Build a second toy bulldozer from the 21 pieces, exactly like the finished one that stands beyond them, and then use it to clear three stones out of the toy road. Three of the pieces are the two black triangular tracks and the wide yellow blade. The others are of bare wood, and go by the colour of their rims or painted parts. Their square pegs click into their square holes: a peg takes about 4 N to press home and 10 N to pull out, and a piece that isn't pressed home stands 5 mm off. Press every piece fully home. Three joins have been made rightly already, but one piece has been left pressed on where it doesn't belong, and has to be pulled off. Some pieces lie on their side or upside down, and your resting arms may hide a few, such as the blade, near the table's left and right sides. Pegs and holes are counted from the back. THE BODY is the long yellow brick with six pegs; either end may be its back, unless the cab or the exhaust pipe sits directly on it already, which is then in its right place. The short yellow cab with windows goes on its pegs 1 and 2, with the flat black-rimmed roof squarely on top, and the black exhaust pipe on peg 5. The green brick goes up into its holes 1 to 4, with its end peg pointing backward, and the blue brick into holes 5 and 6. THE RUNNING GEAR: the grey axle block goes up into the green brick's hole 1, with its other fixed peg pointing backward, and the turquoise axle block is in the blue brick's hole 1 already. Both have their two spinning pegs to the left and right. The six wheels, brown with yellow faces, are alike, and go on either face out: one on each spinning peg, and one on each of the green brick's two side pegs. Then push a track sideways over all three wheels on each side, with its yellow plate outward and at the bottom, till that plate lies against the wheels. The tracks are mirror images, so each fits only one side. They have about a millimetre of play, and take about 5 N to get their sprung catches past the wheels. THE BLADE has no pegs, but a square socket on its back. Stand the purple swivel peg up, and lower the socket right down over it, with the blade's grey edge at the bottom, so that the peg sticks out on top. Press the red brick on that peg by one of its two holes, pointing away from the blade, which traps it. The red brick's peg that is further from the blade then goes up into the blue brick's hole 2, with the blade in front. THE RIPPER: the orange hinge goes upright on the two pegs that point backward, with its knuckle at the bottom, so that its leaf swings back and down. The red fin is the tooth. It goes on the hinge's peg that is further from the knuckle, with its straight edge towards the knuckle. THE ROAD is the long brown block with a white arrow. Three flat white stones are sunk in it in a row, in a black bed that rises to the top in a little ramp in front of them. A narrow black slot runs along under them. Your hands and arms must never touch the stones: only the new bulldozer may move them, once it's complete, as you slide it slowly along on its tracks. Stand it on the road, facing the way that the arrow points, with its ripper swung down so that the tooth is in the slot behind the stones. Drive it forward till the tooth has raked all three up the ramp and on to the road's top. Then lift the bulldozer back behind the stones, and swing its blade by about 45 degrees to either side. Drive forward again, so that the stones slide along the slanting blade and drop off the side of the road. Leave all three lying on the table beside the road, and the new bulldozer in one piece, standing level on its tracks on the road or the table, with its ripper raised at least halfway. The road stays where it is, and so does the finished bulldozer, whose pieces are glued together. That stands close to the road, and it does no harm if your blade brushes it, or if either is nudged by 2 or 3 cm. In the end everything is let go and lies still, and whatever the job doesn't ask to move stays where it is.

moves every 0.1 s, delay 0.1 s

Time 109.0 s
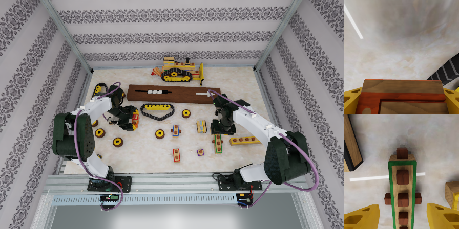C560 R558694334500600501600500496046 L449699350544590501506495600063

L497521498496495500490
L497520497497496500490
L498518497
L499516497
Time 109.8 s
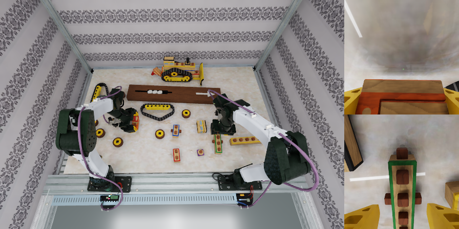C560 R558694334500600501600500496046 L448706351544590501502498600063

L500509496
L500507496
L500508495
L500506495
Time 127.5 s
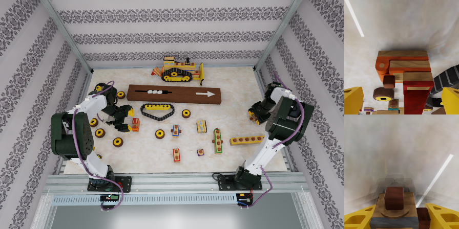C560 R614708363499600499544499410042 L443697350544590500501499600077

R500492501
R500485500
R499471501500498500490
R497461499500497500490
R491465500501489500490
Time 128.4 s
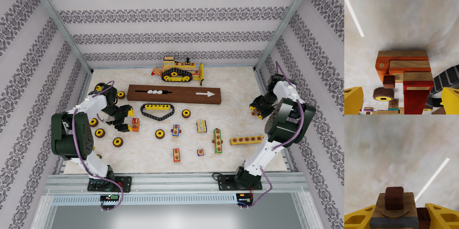C560 R612696365500600499555500417042 L443697350544590500501499600077

R480499504500472500490
R481499503500472500490
R481500503500471500490
R480500502500471500490
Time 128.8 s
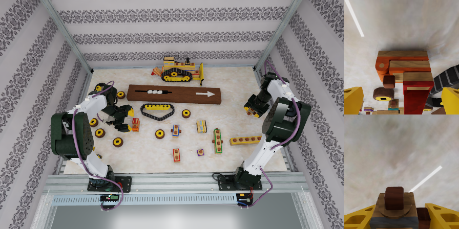C560 R605696367499600499576499435042 L443697350544590500501499600077

R479500502500471500490
R479501502500471500490
R479501501500471499490
R480501500500471499490
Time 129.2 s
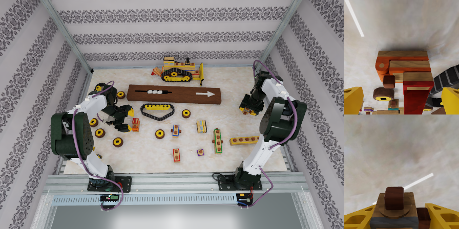C560 R599696369500600499590500457042 L443697350544590500501499600077

R480502500501471499490
R481502499501471499490
R481502498501471499490
R481502500501471499490
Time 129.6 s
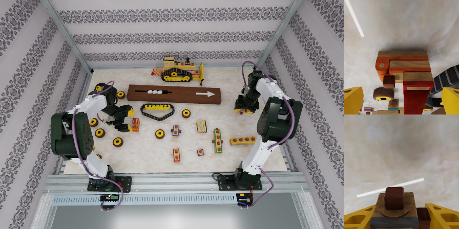C560 R593696369500600498598500481042 L443697350544590500501499600077

R481503500501471499490
R481503500501471499490
R481504500501471499490
R481504499501471499490
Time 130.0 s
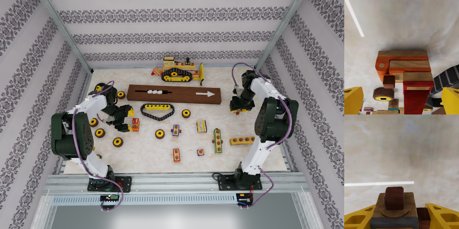C560 R587696369500600498600500504042 L443697350544590500501499600077

R481504499502471499490
R481504499502471499490
R482503500502471499490
R482502501503471499490
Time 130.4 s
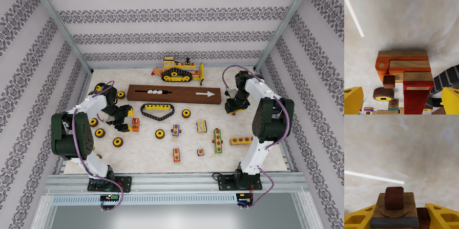C560 R581697369500600497596501529042 L443697350544590500501499600077

R482502501503471499490
R482503500503471499490
R482503500503471499490
R482503499503471499490
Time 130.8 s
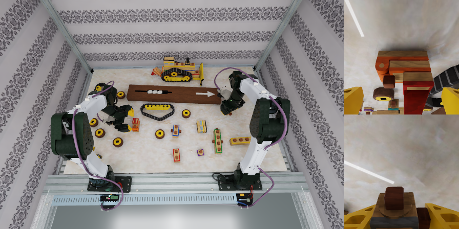C560 R574697368500600497583501555042 L443697350544590500501499600077

R482503500503471499490
R482503499503471499490
R482503499503471499490
R483503498503471499490
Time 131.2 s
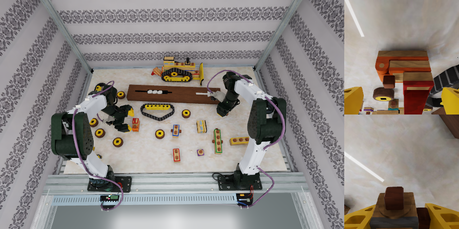C560 R569698368500600498569502572042 L443697350544590500501499600077

R483503498503471499490
R483503497503471499490
R483504497503471499490
R487511498503477499490
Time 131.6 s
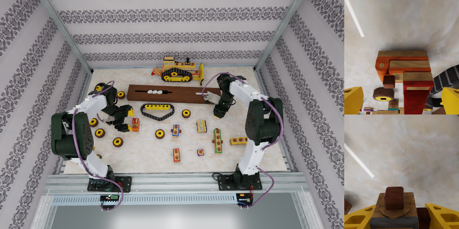C560 R563698367500600498545502589042 L443697350544590500501499600077

R492515499503483499490
R496518500503488499490
R498516502503490499490
R498515502503493499490
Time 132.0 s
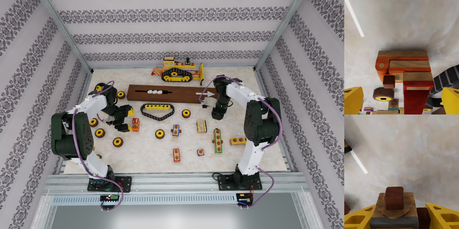C560 R561701366500600499535501594042 L443697350544590500501499600077

R498515502502494499490
R499517501501495499490
R499518500501496499490
R499520499501496499490
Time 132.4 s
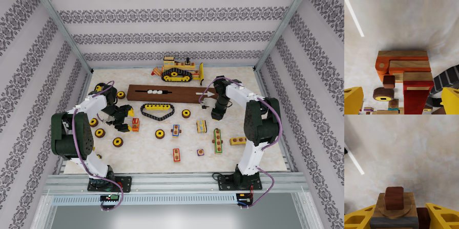C560 R560702367499600501533499594042 L443697350544590500501499600077

R500520498500496499490
R500517499500496499490
R499514500500496499490
R500514499499497498490
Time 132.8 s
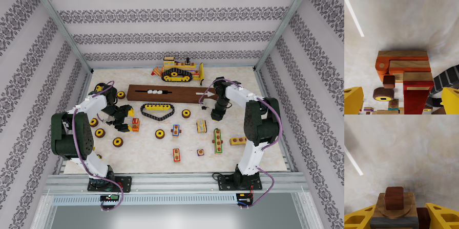C560 R560704367499600502533499595042 L443697350544590500501499600077

R500514498499497498490
R500514498499497498490
R500514498499497498490
R500514498499497498490
R500514498499497498490
R500514498499497498490
R500514498499497499490
R500513497498497499490
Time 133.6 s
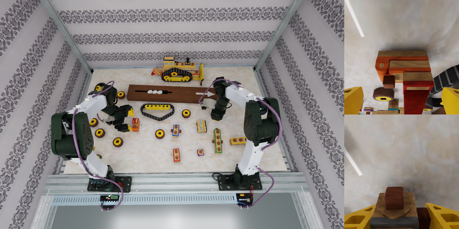C560 R560704367500600502532498595042 L443697350544590500501499600077

R500511498498498499490
R500508499
R500508499
R500507498
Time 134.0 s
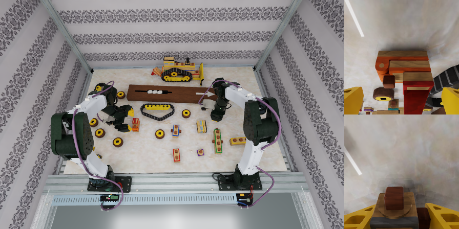C560 R560705367500600502531498595042 L443697350544590500501499600077

R500507498
R500507498
R500507498
R500507498
R500507498
R501505498
R501503499
hold
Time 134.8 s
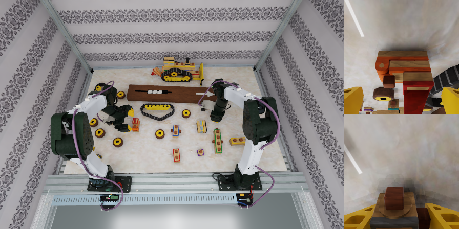C560 R560707366500600501530499595042 L443697350544590500501499600077

hold
R500502500
R500504500
R501506499
R501506499
R500504499
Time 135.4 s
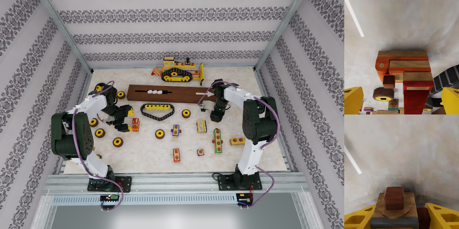C560 R560708366500600501530499595042 L443697350544590500501499600077

R500502501
R500502501500500500516
R500502501500500500516
R500502501500500500515
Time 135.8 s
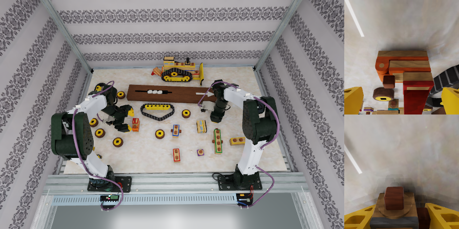C560 R560709366500600501530499595056 L443697350544590500501499600077

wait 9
R500492500
R500484500
R501468500
R501452499501501500500
R506446498501509500500
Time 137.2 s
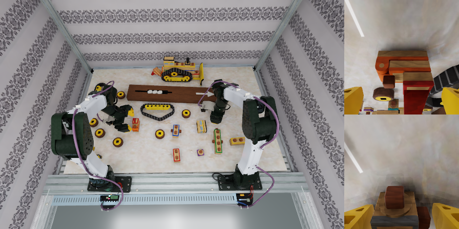C560 R560706367501600499530500595057 L443697350544590500501499600077

R512445493502516500500
R516451489501523500500
R519457487501527500500
R520461487501529500500
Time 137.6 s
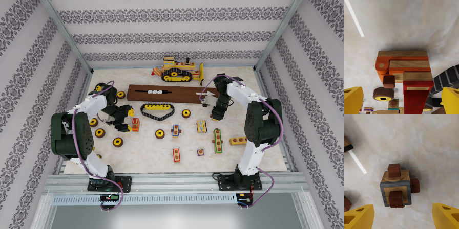C560 R563696365501600499542500591057 L443697350544590500501499600077

R519463488502530501500
R518462488503530501500
R518463489503531501500
R517466488503531501509
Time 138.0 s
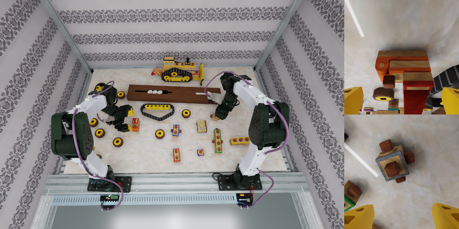C560 R568691362501600498564501577057 L443697350544590500501499600077

R516469488503531501509
R515472487503530501505
R515475486503530501500
R515477484503530501500
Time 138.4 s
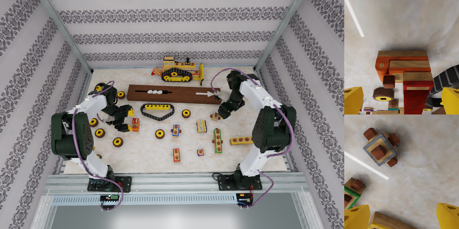C560 R573687361501600499582500558065 L443697350544590500501499600077

R515481482502531501500
R514482480501531501500
R513483481501531501500
R513483481501531501500
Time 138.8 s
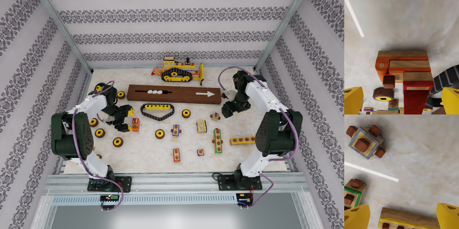C560 R577685358501600499594499535065 L443697350544590500501499600077

R513483480501530501500
R513484480501530501500
R512484479501530501500
R511485480501531501500
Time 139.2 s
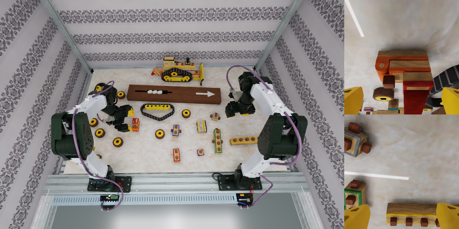C560 R581684354501600499600499510065 L443697350544590500501499600077

R511485479501531501500
R510485480502531501500
R510485479502531501500
R509485479502530501500
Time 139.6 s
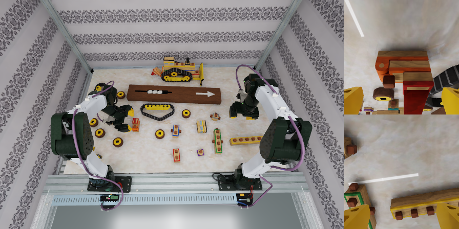C560 R584683350501600499599499483065 L443697350544590500501499600077

R509486479501530501500
R509487479501531501500
R508487479501531501500
R507487479501531501500
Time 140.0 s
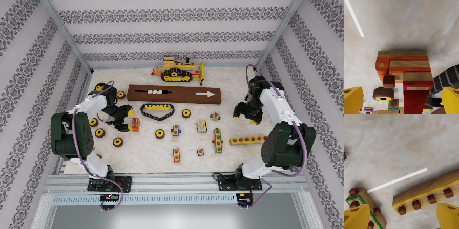C560 R588682346501600499591499458065 L443697350544590500501499600077

R507487479502530501500
R507488478501530501500
R507489478501531501500
R506490478501531501500
